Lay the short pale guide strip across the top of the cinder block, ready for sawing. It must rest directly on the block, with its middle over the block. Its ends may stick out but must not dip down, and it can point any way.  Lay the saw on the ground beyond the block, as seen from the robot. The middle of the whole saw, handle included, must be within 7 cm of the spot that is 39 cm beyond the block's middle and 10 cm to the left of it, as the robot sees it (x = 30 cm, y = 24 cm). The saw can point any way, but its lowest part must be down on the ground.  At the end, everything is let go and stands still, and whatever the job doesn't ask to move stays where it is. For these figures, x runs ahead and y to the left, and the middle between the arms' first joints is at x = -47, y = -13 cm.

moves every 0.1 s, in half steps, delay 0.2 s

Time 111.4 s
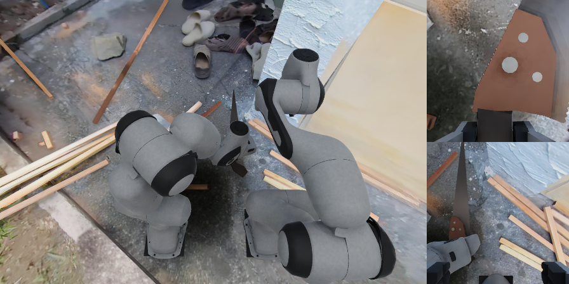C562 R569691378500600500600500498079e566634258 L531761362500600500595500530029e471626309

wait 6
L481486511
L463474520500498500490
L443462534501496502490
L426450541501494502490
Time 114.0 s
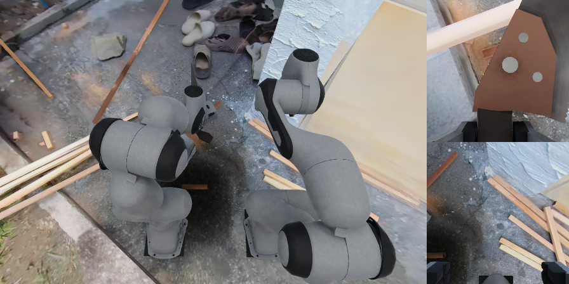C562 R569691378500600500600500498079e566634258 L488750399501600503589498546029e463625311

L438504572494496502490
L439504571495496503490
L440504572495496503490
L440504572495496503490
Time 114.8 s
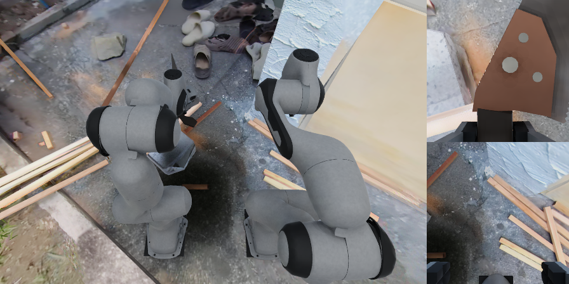C562 R569691378500600500600500498079e566634258 L468751420501600502585498553029e457629326

L441502574495496503490
L443502575495496503490
L443502575494496502490
L441500577496496501490
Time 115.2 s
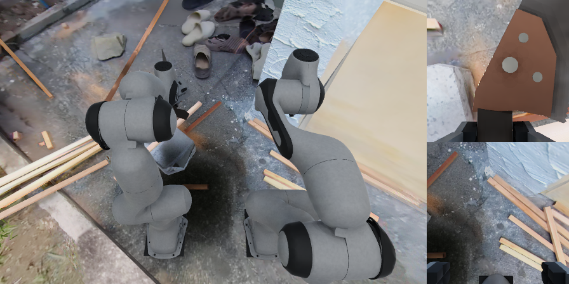C562 R569691378500600500600500498079e566634258 L458751430501600502582498557029e454632333

L441500577496496501490
L442500578497496502490
L444508577497496502490
L445516576494496502490
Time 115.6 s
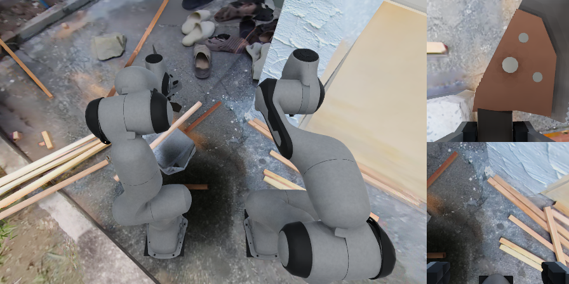C562 R569691378500600500600500498079e566634258 L447752440501600502580498560029e451636341

L454536568494496502490
L461554563494498502490
L475574549
L488586535
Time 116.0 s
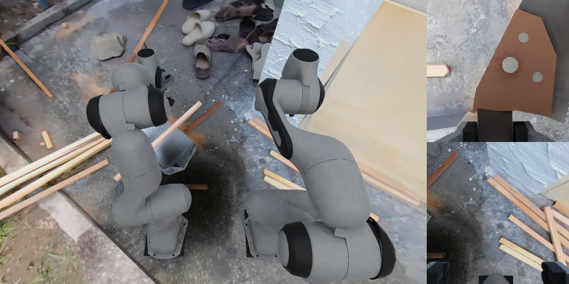C562 R569691378500600500600500498079e566634258 L438755450501600502578498563029e447642348

L498592526
L505592521
L508562516
L510552515
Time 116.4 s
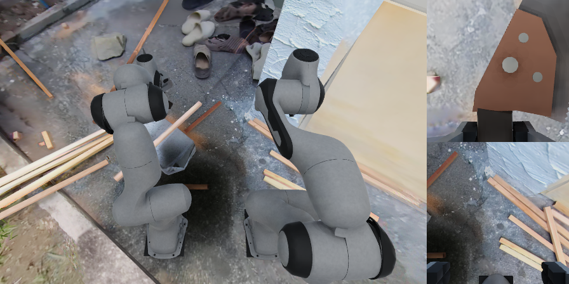C562 R569691378500600500600500498079e566634258 L434768453501600499577499564029e445650357

L510542515
L510538515
L509528513
L509526513
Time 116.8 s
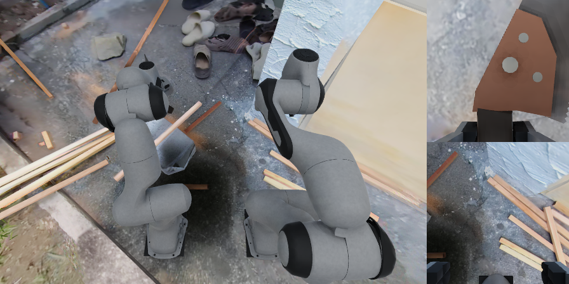C562 R569691378500600500600500498079e566634258 L434778454502600499577499564029e444656361

L510524515
L512520514502504503490
L512518514502504503490
L512514514502504503490
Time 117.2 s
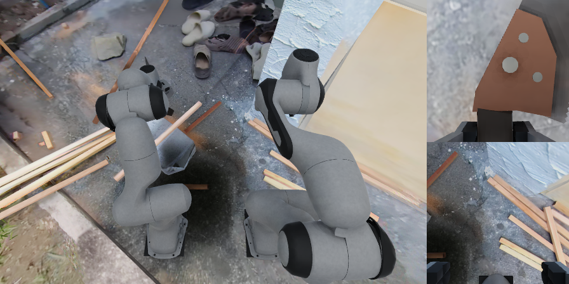C562 R569691378500600500600500498079e566634258 L434783454502600499577499564029e443659364

L512512514501504504490
L512512514501504504490
L512512514501504504490
L512510514503504505490
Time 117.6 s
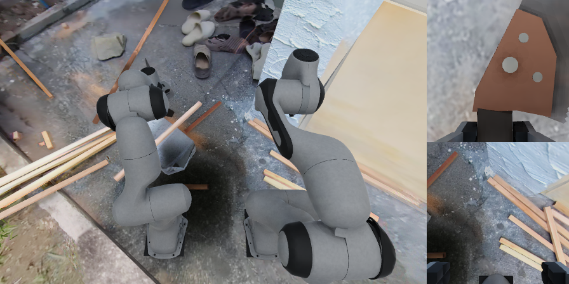C562 R569691378500600500600500498079e566634258 L434787454502600499577499564029e443660365

L513506513501504504490
L514502510501504504490
L514498510501504504490
L514496510501504504490
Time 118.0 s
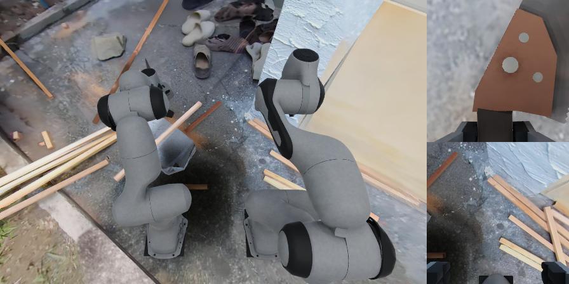C562 R569691378500600500600500498079e566634258 L434789454502600500577498564029e443662366

L514496510501504504490
L514496510
L510496508
L502498503
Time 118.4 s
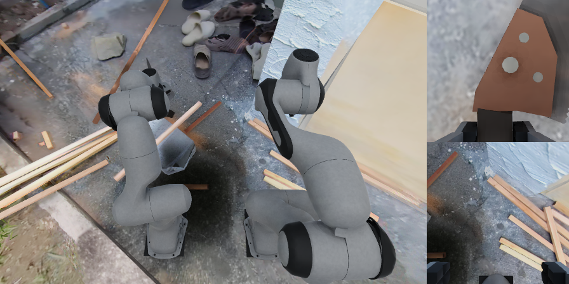C562 R569691378500600500600500498079e566634258 L435788455501600500578499563029e443662366

hold
L494500499
L496500498
hold
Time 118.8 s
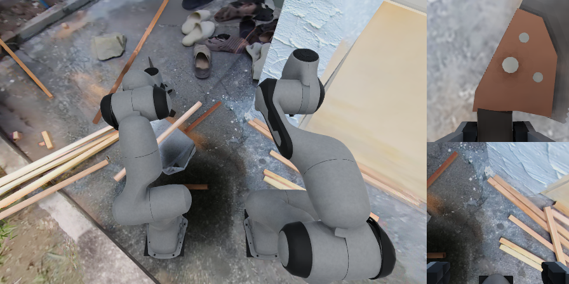C562 R569691378500600500600500498079e566634258 L436788455500600500579500562029e445662366

hold
hold
L502500499499500498519
L502500499499500498519
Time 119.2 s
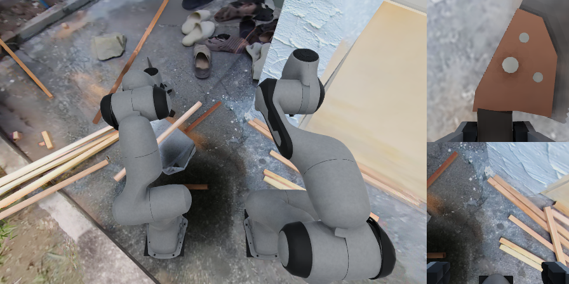C562 R569691378500600500600500498079e566634258 L435788455500600500578500563029e445662366

L502500499499500498519
hold
L503502493
L503504493
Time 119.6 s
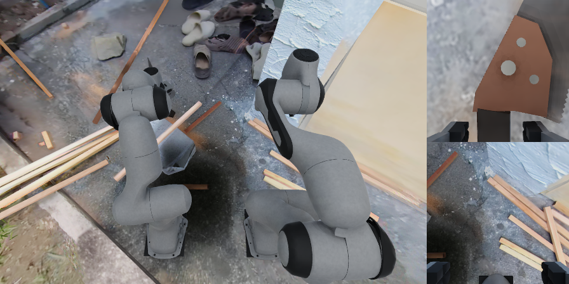C562 R569691378500600500600500498079e566634258 L435788456500600501578500563048e445662366

L503502493
L502482496
L501464497
L501432497500500500505
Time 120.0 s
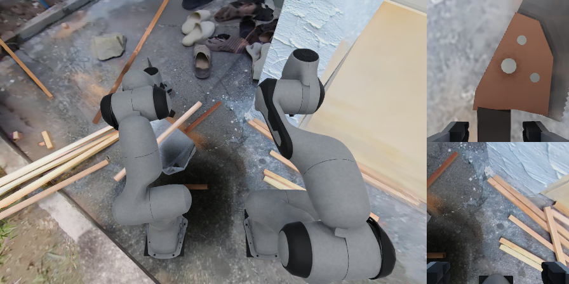C562 R569691378500600500600500498079e566634258 L435788456500600500578500563047e445662366

L499402496500500500505
L501370494500500500514
L502350492500500500512
L503344486502500499517
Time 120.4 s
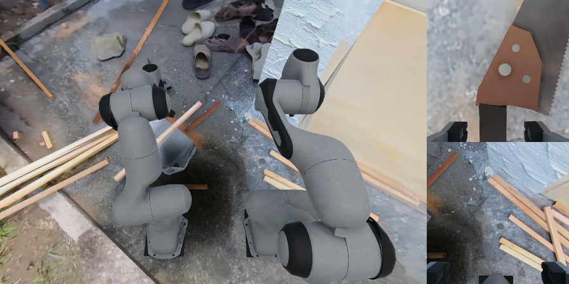C562 R569691378500600500600500498079e566634258 L435782457500600500578500563053e445659364

L504344481501500497511
L506364477501500497513
L508384476499500496507
L510428476501500494506
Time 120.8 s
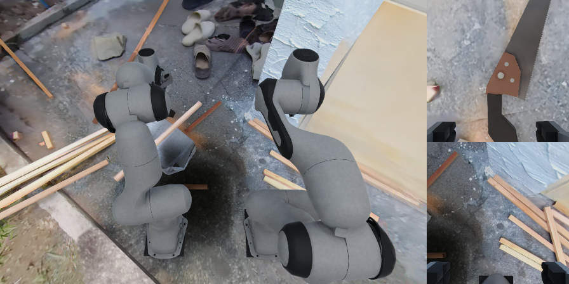C562 R569691378500600500600500498079e566634258 L434760458498600500578501563072e446650357

L511464478
L510490479501500494500
L510500479500500493500
L511500480500500493500
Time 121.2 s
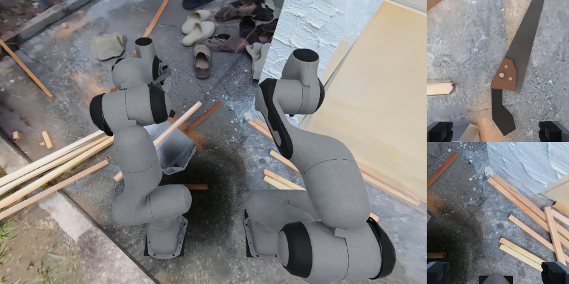C562 R569691378500600500600500498079e566634258 L434748458497600500578502563076e447644351

L509496484
L505492489
L501490494
L501492497
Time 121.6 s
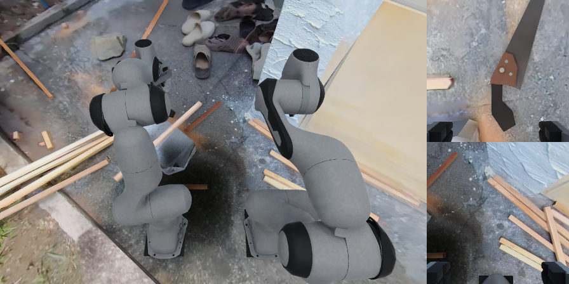C562 R569691378500600500600500498079e566634258 L435749456500600499577501564076e447644351

L498496501
hold
L499504503
L499504503
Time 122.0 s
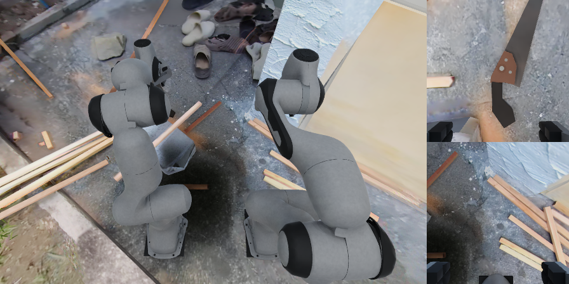C562 R569691378500600500600500498079e566634258 L436748455501600500578500563076e448643349

L501504504
L501504504
L501502504
L501502504
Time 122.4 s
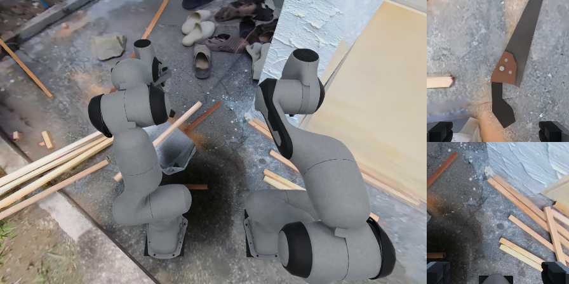C562 R569691378500600500600500498079e566634258 L435748455501600500578500563076e448643349

L501502504
L501502504
L501502504
L501502504
